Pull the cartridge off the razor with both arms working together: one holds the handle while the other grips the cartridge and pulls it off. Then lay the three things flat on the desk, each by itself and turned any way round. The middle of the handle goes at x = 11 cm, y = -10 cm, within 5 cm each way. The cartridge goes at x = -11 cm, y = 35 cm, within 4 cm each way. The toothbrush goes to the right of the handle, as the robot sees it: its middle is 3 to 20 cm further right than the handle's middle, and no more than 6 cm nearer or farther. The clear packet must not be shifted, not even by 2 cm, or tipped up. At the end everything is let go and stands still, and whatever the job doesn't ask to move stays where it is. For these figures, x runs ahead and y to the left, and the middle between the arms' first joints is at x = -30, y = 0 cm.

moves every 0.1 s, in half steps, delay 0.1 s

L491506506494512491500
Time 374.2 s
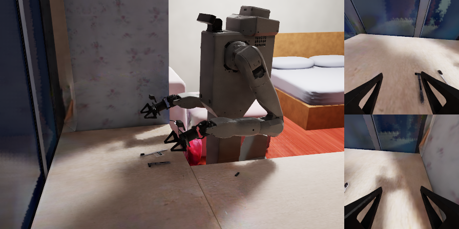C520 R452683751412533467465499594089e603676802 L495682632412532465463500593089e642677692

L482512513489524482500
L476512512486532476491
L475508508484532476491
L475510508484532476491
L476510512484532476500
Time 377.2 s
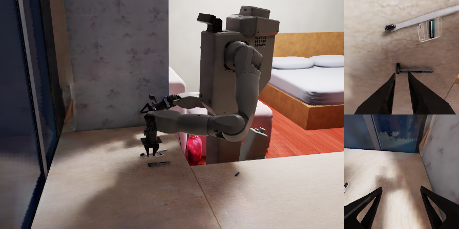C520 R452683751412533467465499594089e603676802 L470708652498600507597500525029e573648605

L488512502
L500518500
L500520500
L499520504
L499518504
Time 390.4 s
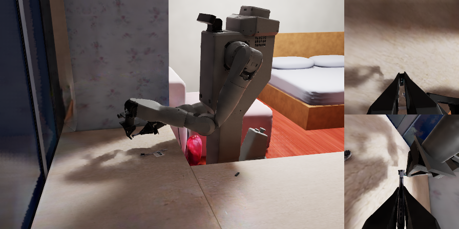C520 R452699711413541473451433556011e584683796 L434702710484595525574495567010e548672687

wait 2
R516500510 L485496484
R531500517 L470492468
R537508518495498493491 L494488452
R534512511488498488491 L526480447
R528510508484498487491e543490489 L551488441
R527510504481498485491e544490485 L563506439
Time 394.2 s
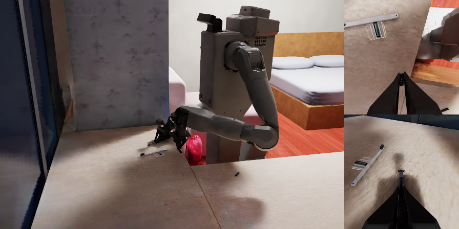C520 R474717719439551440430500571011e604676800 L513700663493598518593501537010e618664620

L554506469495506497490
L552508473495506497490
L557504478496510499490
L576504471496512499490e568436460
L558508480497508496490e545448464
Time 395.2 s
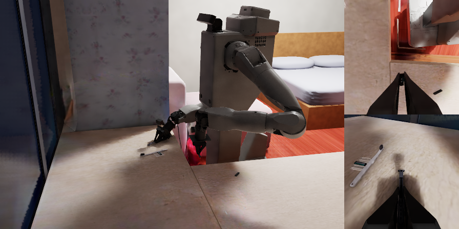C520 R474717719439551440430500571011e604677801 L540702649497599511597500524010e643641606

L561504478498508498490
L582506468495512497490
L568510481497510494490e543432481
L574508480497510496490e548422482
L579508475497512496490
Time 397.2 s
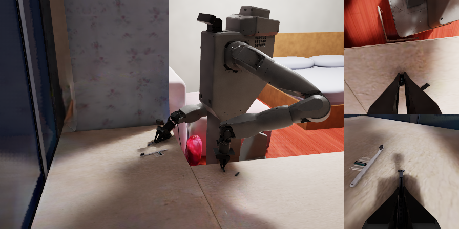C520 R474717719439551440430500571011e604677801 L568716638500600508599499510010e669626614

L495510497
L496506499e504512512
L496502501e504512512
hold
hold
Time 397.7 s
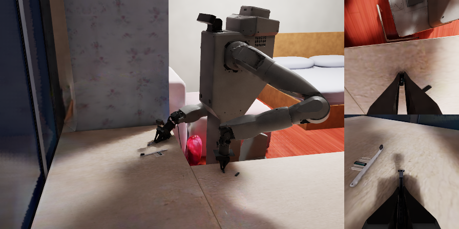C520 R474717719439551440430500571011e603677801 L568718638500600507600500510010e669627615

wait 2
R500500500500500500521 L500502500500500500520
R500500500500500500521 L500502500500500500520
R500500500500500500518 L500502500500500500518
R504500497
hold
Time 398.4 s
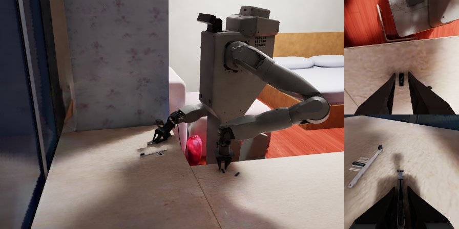C520 R473717719438551440430499572029e604676801 L568718638499600507600500510029e669627615

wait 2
R507472507 L492464503
R513444516 L487430506
R511428541497508505500 L453418520
R504428560495516509500 L433432534e441542475
R501446569495520509500 L413448535500504500500e418558471
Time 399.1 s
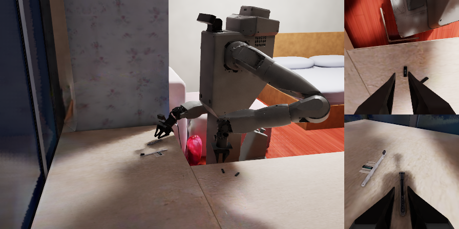C520 R476706724436549442432499574029e609674803 L564707642501600509600498509029e666628613

R504456560495518507500 L395448526497508505500e403562463
R501460555495518507500 L390450533499514504500e388562460
R500474535497512505500 L413462525498512502500e404542459
R496470539497512507500e519486515 L401468527496520503500e388548460
R496464547497514509500e521482519 L391474528496526503500e374556464
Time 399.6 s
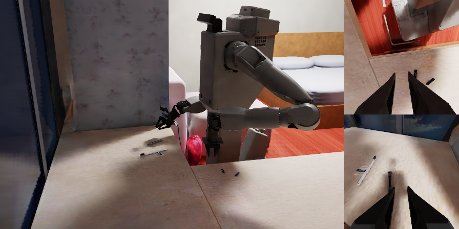C520 R477700735427545448442500582029e618668804 L551702647500600509600499504029e654636609

R496458560498518511500 L382480532496534503500e361564468
R499472543499512506500 L397484525496530503500e375548468
R500474536497512505500 L386486531496534503500e362556474
R497464545495514507500e520482513 L374488535498538502500e349562481
R497456557493518509500e525478516 L363490541498544502500e334568487
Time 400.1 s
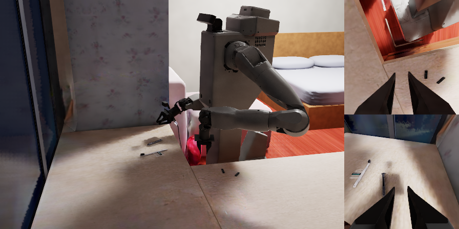C520 R476692746419540456452500588029e623664805 L541701651501600509600499494029e641642606

R501472540499510506500 L378490534498538502500e351550482
R501476540499512504500 L368490538496542503500e340550486
R498466549497516507500 L359490542496546503500e328550490
R495456558495518509500e523480506 L349490545496548503500e317548494
R498470539497512507500e513484516 L368490538496542503500e336532489
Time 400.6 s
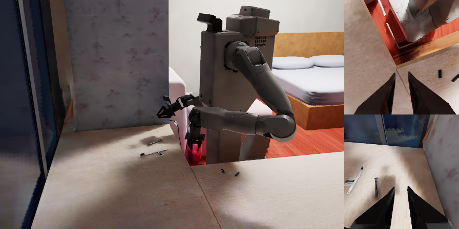C520 R476685757413534466463500593029e628661807 L529702655502600510598500479029e626648605

R500486514 L361490541496546503500e326528492
R497492507 L355490544496548503500e319526498
R497492505 L348490548496550503500e314522503
R497492505 L369490540496542503500e335508497
R496494503e495500517 L366490545498544502500e332504500
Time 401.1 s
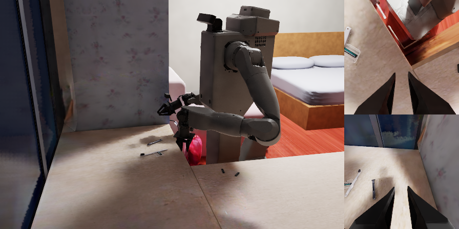C520 R477684759412534467464500593029e629659808 L515702660503600509593500463029e609652605

R498498502e493500519 L361490543498546502500e330498504
L355490544498546502500e327494510
L380490536498538502500e353486504
L381490538498538502500e355482508
L379490538498538502500e356480514
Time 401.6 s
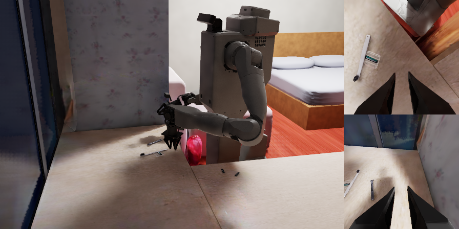C520 R477684760412533467465499594029e628659810 L499703667505600508583500444029e588652605

L377490539498538502500e359478519
L404490530498528502500e388474510
L408490530498528502500e395472513
L409490527498528502500e402474518
L409490527501526504500
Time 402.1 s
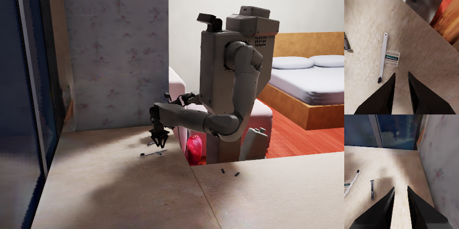C520 R477683760412533467465499594029e628659810 L478703674507600505566499425029e566648608

L442490520501514504500
L459506519500512500500e451478508
Re496500511 L464522516500514498500e450474506
Re496500511 L453518510500514500500
L455496510501510504500
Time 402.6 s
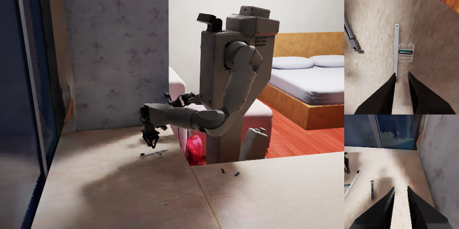C520 R477683760411533467465499594029e628659811 L469706678508600505557500418029e554644612

L479508506
L494522503e485486496
L504530499e489484494
L499518494
L488506492
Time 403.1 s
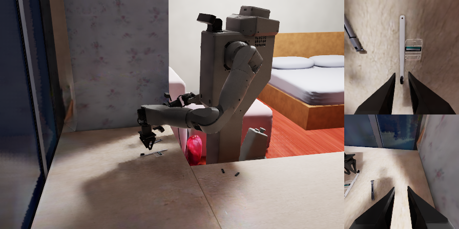C520 R477683760411533467465499594029e628659812 L467709680508600505553500415029e549642613

L495512493
L499518496
L502518500e493490497
L504514501e493490497
L500504498
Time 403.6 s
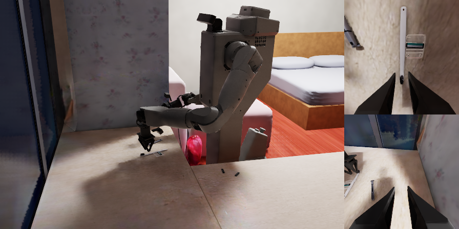C520 R477683760411533467465499594029e628659812 L467713680508600505553500415029e549642613

L493492495
L497496494
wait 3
L504512501
L509520503500502500500
L511522504
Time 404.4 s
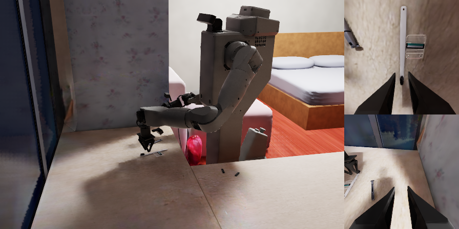C520 R477683760412533467465499594029e628659812 L466712679507600505554501416029e548641613

L513522504
L509520503
L502518500
L500518500
L502520502
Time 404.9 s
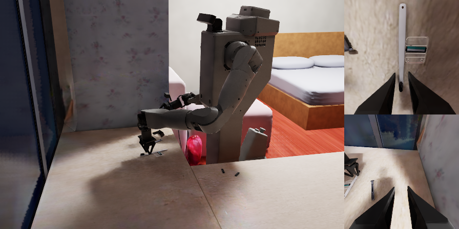C520 R477683760412533467465499594029e628659812 L467717679507600505554501416029e549642613

L503516506
L503510504
L503504504
hold
hold
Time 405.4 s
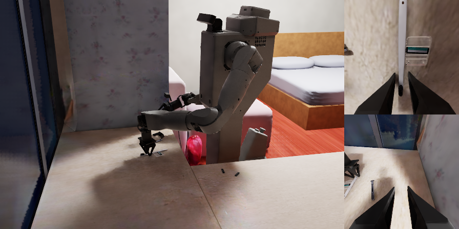C520 R477683760412533467465499594029e628659812 L467718679507600505554500416029e549643614

hold
L500504502
L500504502500502500470
L500502502500502500470
L502502502500500498483
L502502500500500498488
L502502498500500500488
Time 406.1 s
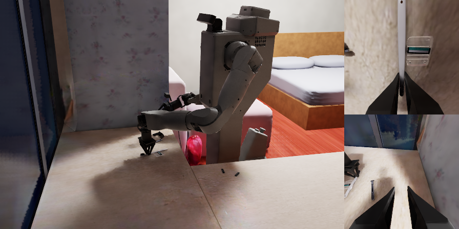C520 R476683760411533467465499594029e628659812 L467718680507600505554501416012e549643614

L500502498500500500488
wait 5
L500474502
L499444508
L489436534
L473438555
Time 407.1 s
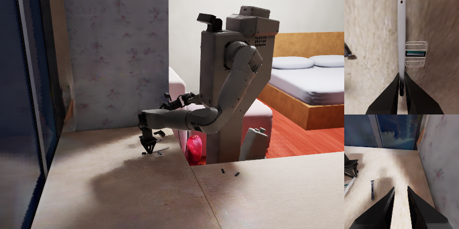C520 R476683760411533467465499594029e628659812 L469714682509599505553499415012e547643615

L468448566
L473464582
L475476583502498502490e446488539
L475484581e446486541
L468480578
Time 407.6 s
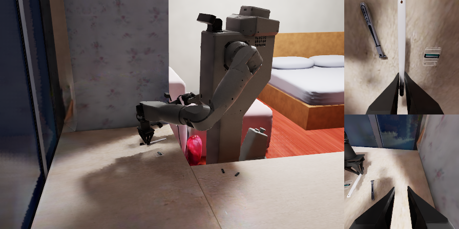C520 R476683760411533467465499594029e628659812 L465709698510599505554499416012e538642623

L464478579
L471482582501498504490
L475486583
L475486583e452486555
L477488581500498502490e452482553
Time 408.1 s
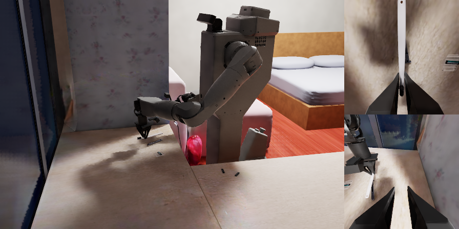C520 R476683760411533467465499594029e628659812 L459708715508600504555499417012e529642635

L470492578
L469496572
L480504560
L490516536
L496524515
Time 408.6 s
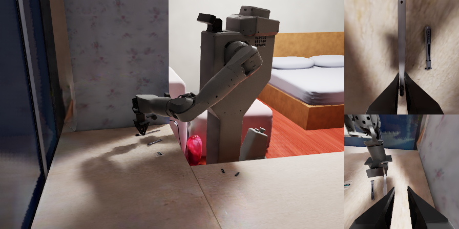C520 R476683760411533467465499594029e628659812 L454710730507600505556500417012e522641645

L499526504e497498505
L498520502e496496501
L494508503
L489496506
L493500507
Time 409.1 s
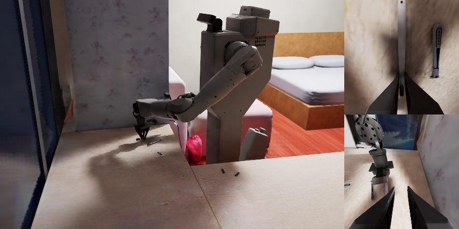C520 R476683760411533467465499594029e628659812 L455717729508600504557499418012e522642647

L495504507
L495506507
L497506509
L499500508
L499494508
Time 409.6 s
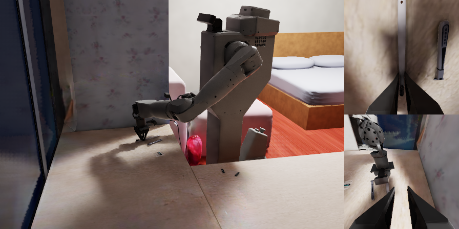C520 R476683760411533467465499594029e628659812 L454719729508600504557499418012e522643648

L497494509
L497494507
L497494509
L499494506
L498496502
hold
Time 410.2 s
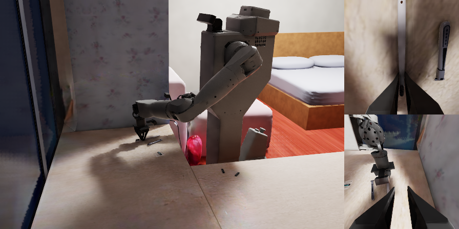C520 R476683760411533467465499594029e628659812 L454718729507600505557500418012e522643648

hold
L500498500500498500518
L500498500500498500518
L500498500500500500516
hold
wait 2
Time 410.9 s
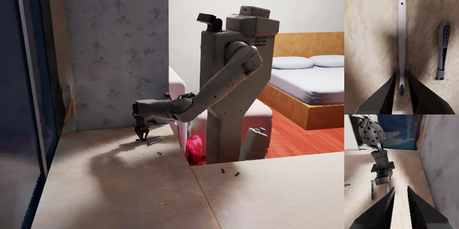C520 R476683760411533467465499594029e628659812 L454718730507600505557500418028e522642647

hold
L500466498
L499432496
L490410475
L478404451
L478412431
L481418424
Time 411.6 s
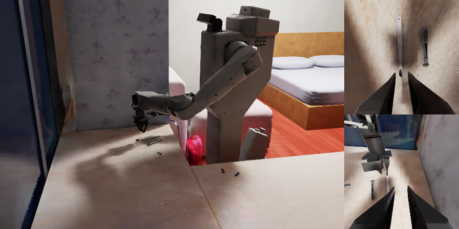C520 R476683760411533467465499594029e628659812 L453698723507600505557500418028e520636641

L489452449e497456456
L494480477e494472477
L497498494
L503502504
L503502504
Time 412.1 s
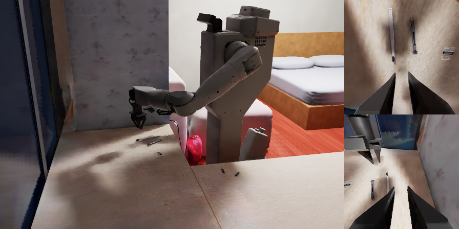C520 R476683760411533467465499594029e628659812 L451693717507600504557500418028e520630635

hold
hold
hold
hold
hold
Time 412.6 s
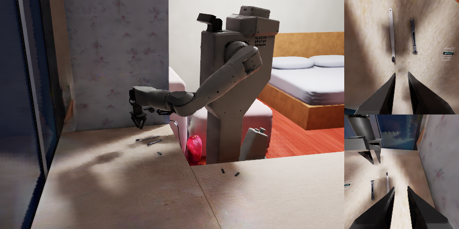C520 R476683760411533467465499594029e628659812 L451693718507600505557500418028e520631635

hold
hold
hold
hold
hold
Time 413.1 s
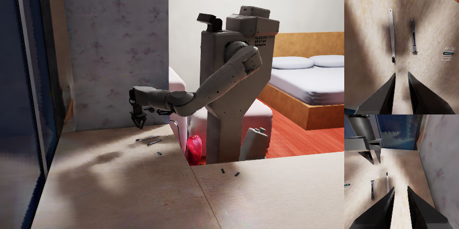C520 R476683760411533467465499594029e628659812 L451693718507600505557500418028e520631635

done
